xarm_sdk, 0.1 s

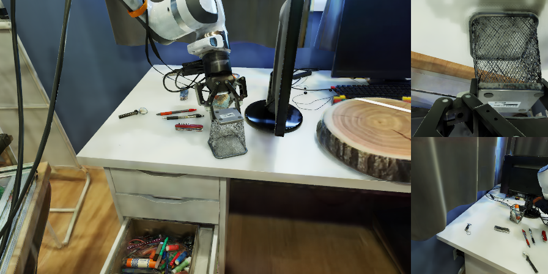R 555 294 98, 1 -56 -83, 100 3 0, 72. Camera 332 -324 478, 21 80 -56, 96 -27 -2
arm.set_servo_cartesian([554.6, 293.9, 97.5, -179.9, 34.4, 91.5])
arm.set_gripper_position(695)

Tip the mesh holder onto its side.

arm.set_servo_cartesian([531.7, 299.1, 137.6, -179.6, 26.1, 92.2])
arm.set_gripper_position(312)
